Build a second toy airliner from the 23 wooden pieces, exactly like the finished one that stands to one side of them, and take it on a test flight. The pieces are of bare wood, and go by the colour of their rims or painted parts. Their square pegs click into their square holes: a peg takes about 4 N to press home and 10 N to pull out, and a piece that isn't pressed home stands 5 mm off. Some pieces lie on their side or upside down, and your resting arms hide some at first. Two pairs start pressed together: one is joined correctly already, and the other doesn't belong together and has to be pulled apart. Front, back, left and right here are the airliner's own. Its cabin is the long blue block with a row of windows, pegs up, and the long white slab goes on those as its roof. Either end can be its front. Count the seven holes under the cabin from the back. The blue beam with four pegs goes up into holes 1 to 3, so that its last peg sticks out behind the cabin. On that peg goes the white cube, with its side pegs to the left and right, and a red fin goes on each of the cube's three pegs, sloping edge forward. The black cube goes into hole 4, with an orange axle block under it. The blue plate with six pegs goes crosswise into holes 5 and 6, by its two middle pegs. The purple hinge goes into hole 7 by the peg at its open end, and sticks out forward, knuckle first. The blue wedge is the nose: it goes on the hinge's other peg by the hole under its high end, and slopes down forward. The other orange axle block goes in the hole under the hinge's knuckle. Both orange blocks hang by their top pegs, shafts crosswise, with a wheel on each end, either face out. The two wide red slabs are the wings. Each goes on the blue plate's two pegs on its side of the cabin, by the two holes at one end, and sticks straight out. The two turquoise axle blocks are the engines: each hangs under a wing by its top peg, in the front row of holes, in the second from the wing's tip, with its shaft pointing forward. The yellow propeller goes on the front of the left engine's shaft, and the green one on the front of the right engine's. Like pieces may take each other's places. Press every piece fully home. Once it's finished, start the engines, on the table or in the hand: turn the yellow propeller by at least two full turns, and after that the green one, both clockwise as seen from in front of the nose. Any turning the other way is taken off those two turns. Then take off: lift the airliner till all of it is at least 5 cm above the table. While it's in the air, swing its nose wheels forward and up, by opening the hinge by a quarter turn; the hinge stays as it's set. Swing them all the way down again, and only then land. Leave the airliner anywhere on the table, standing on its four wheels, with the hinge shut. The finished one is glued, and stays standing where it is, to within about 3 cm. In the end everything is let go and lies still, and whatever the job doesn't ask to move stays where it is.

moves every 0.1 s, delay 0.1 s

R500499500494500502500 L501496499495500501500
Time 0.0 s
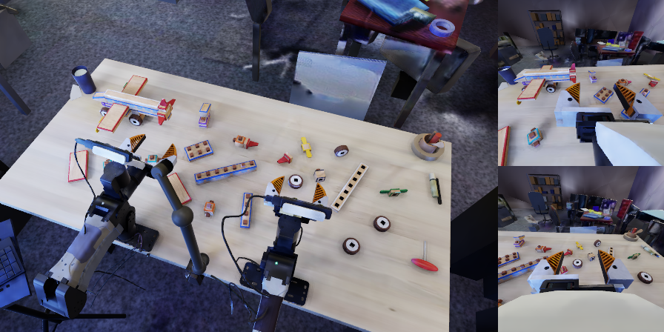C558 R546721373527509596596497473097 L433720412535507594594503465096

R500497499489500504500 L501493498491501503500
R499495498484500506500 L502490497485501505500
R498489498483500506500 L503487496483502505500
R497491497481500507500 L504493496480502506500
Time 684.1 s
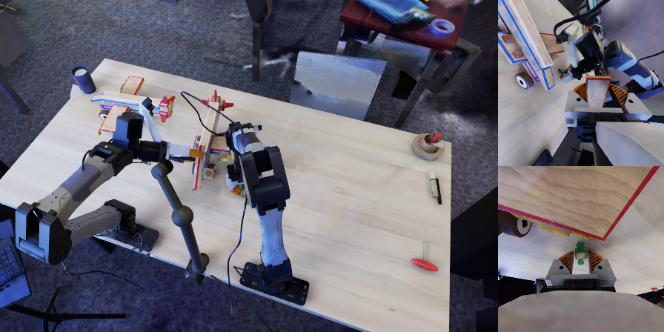C558 R505759383503598483597501523035 L471705385595531507531413463063

R500499500500499500470
R500499500500500500470
R500499500500500500470
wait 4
R500488500
R500477500
R501458499503503500490
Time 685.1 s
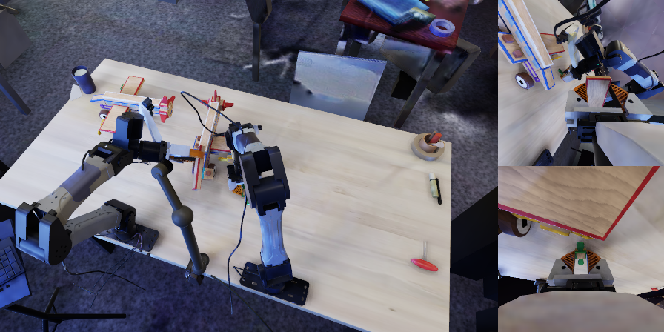C558 R505758383504598482597501523030 L471705385595531507531413463063

R502443499506506501490
R504432490509510500490
R507427483511513500490
R508430473512516500490
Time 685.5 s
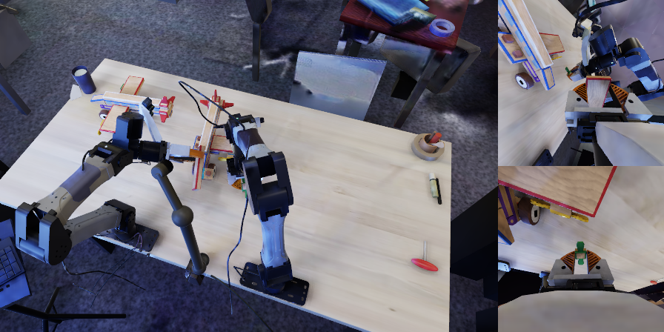C558 R505745382502599487598500518030 L471705385595531507531413463063

R507434467513517499490
R503439463515517501490
R500444459516517503490
R494449461516515508490
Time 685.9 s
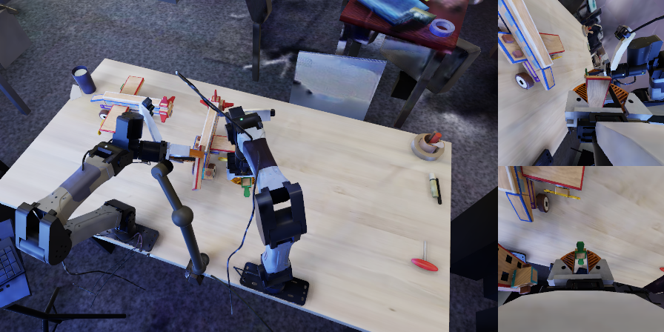C558 R505724373499600502600501505030 L471705385595531507531413463063

R489452466516512511490
R478454477515507515490
R467455486513503518490
R459456498511499519490
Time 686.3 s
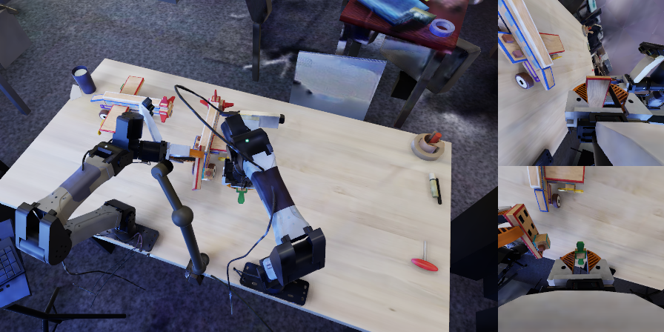C558 R501709361489598518599511498030 L471705385595531507531413463063

R455457507510497519490
R460466512507497516490
R466477515504497513490
R472485516503498510490
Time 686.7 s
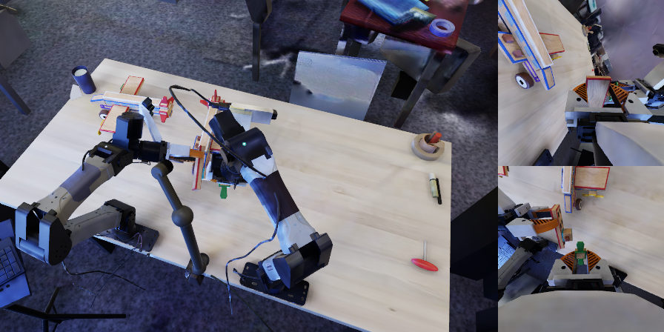C558 R490698360474594523597526503030 L471706385595531507531413463063

R479487514503499508490
R482489514505499507490
R485491515506500507490
R486494515505500506490
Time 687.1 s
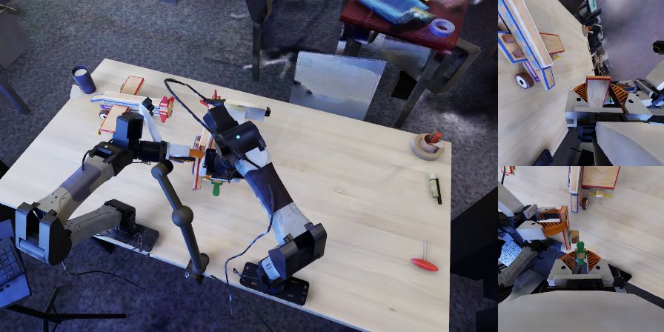C558 R485698362471593520596529504030 L471706385595531507531413463063

R487497515505500505490
R487500515504500504490
R487501514504500504490
R488501513504501504490
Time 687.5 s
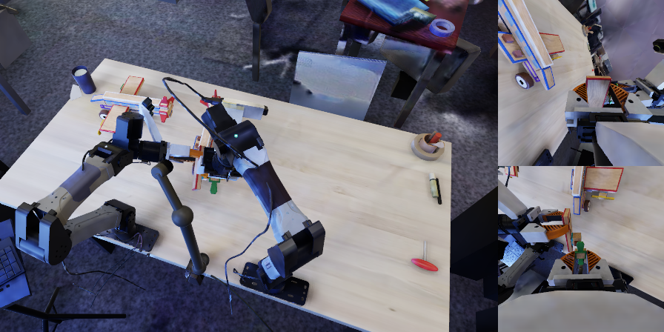C558 R483699364469593521595530505030 L471706385595531507531413463063

R490500512504501504490
R492497511504501504490
R493496510504501504490
R493496510504501503490
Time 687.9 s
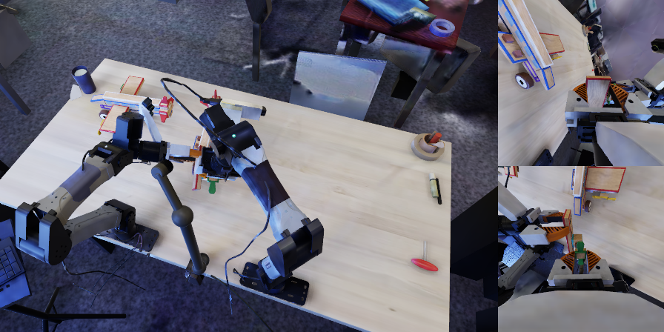C558 R482700364469593521595531505030 L471706385595531507531413463063

R493496510504501503490
R493496510504501503490
R494496508503500503490
R496497505502500502490
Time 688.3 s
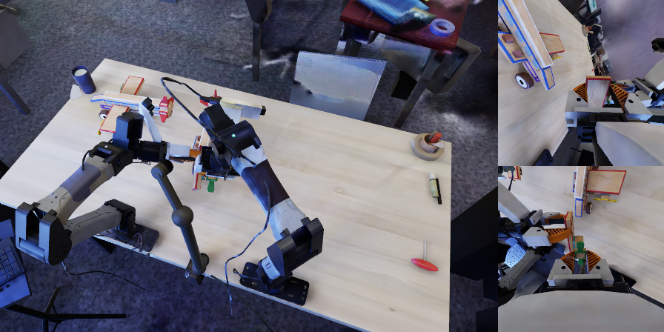C558 R481700366468592522595532505030 L471706385595531507531413463063

R498498503
hold
hold
hold
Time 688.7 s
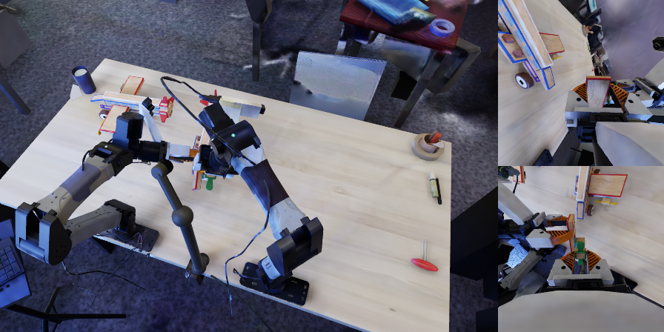C558 R480699367467591524594533505030 L471706385595531507531413463063

hold
R499499501
R498499502
R498499502
R498498501
R499496501
R499496501
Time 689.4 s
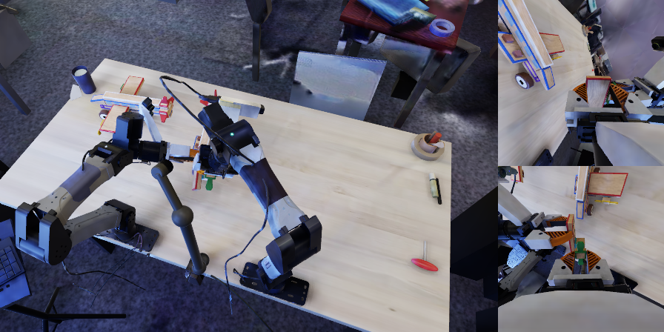C558 R480700367467592523594532505030 L471706385595531507531413463063

R499496501
R499496501
R499497500
hold
hold
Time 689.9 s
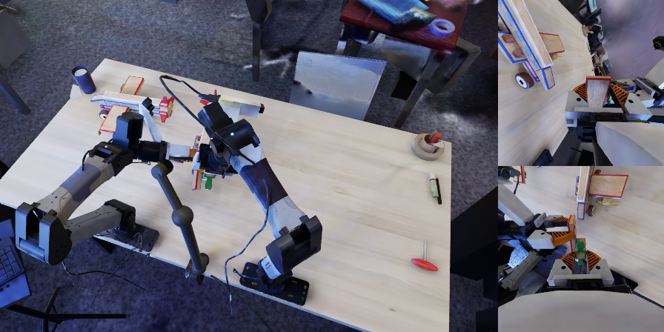C558 R480699367467591523594533505030 L471706385595531507531413463063

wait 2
R500502501
R499505502498500500490
R499506502
R499508503497500499490
R499510504497500498490
R500509503497500498490
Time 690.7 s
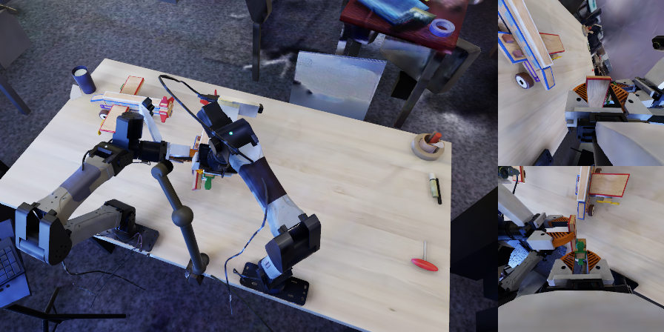C558 R479700368467592522594533505030 L471706385595531507531413463063

R500506502
R501504501 L500498499
R501504501 L500497499
R501504501 L500497499
R501504501 L500497499
R501504501 L500497499
R501504501 L500497499
R501503501 L501497499
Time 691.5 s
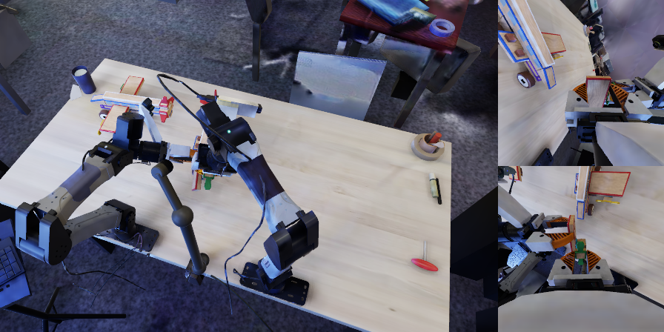C558 R479701368468592521595532505030 L471706385595532507532413463063

R500503500 L501497499
R500502500 L501496499
R500502500 L501496499
R500502500 L501496499
R502499499 L501496499
R504497498500500500490 L501496499
R504496500 L501496499
R503495501 L501497499
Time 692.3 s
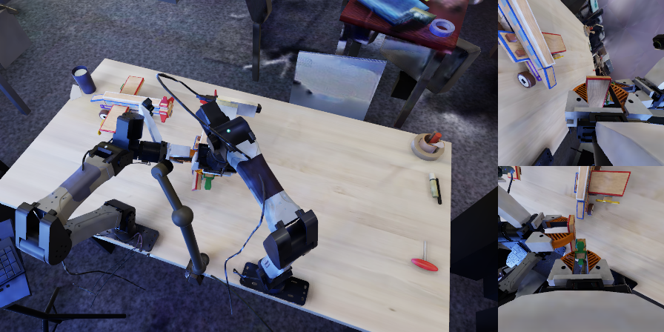C558 R479702368468593520595532505030 L471706385595531507532413463063

R500494501
R498494500 L499502501
R497495498 L499502500
R496496495 L499502500
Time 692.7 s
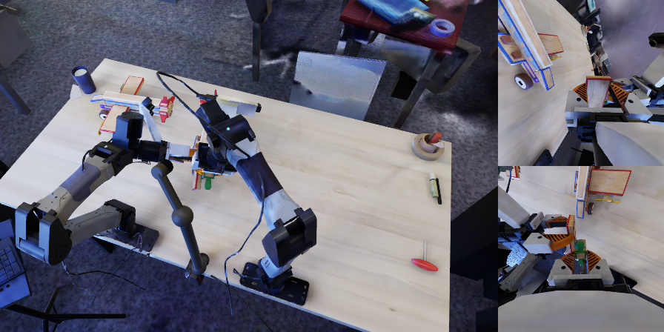C558 R479701368468593519595532505030 L471705385595530506530413462063

R500497495 L499502500
R502499493 L499502500
R506499496 L499502500
R508499498 L499502500
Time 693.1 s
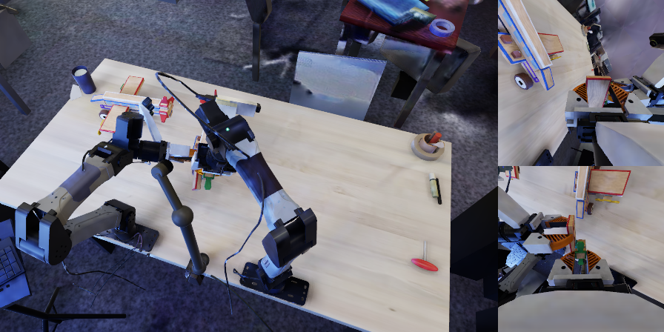C558 R479701368469593520595531505030 L471705385595530506530413462063

R507498501 L499502501
R504497503 L500502501
R504497503 L500502500
R501497503 L500502501
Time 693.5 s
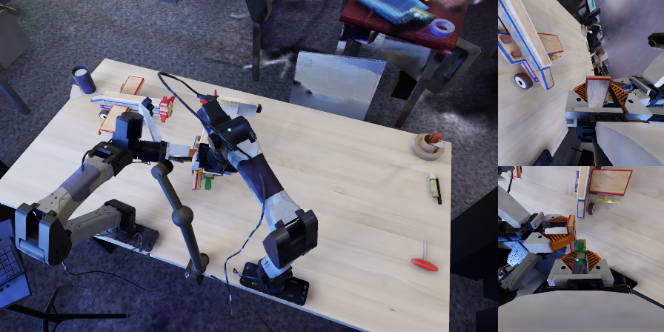C558 R479701368467592519594533505030 L471705385595530506530413462063

R499496502 L500502501
R498497500
R499498499
R501499501502502500490
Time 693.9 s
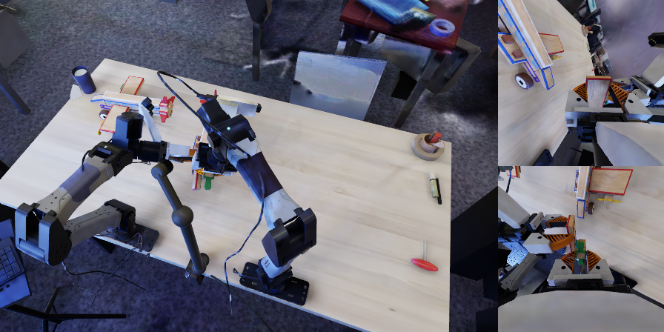C558 R479702368467593518594532505030 L471705385595530507531413462063

R502500501
R502500501
R502500501
R502500501
R502499501
R502499501
